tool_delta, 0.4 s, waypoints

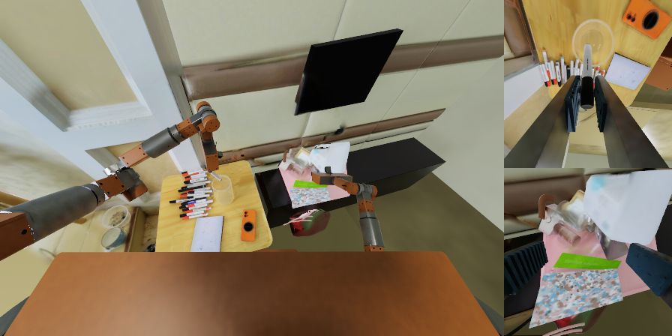R 395 744 538, 1 68 73, 100 1 -1, 88. L -181 574 454, -12 99 0, 34 4 -94, 14. Base. Camera 883, 1 79 62, 100 -1 0

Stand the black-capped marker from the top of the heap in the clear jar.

R500500500 L531501586504489498486
